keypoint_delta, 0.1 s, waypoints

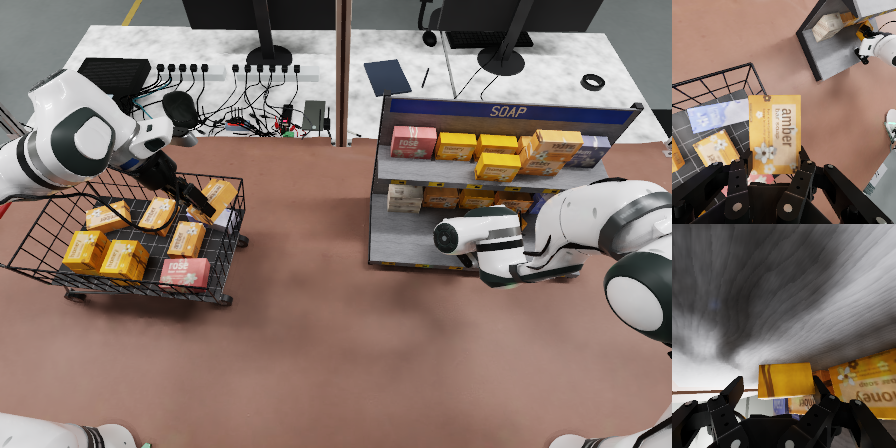R 486 946 585, 67 60 44, -50 -7 86, 89. L -294 697 482, 43 90 -6, 76 -40 -51, 58. Camera 1011, 0 84 54, 100 0 0

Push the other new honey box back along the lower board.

R501501489503501496498501503 L500500500469516521530484480
